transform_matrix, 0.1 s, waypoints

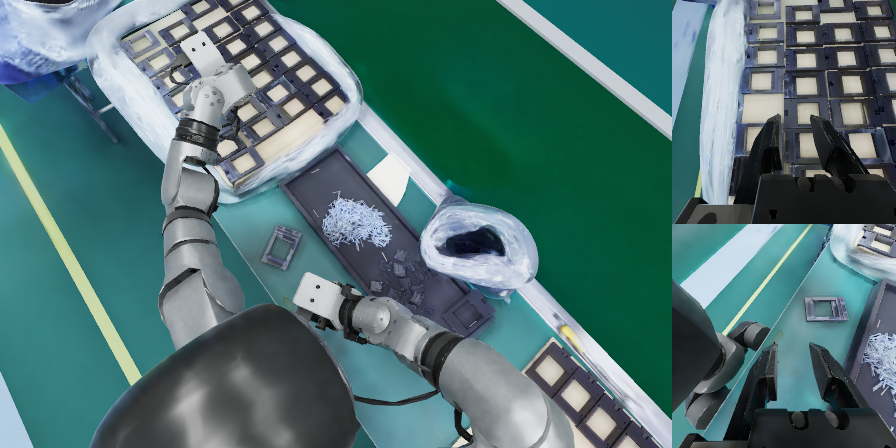R 107 96 75, -37 63 -68, 86 51 1, 34. L 202 535 99, -2 70 -71, 100 2 -1, 31. Camera 107 16 663, 19 25 -95, 80 -61 0
right matrix: -0.356 0.858 -0.369 0.107 0.583 0.513 0.629 0.096 0.730 0.009 -0.684 0.075; gripper: 0.034
left matrix: -0.011 1.000 -0.021 0.202 0.711 0.022 0.703 0.535 0.703 -0.007 -0.711 0.099; gripper: 0.031

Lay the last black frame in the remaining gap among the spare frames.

right matrix: -0.365 0.847 -0.387 0.105 0.584 0.532 0.613 0.076 0.725 -0.003 -0.689 0.083; gripper: 0.035
left matrix: -0.015 1.000 -0.018 0.202 0.712 0.023 0.702 0.535 0.702 -0.002 -0.712 0.099
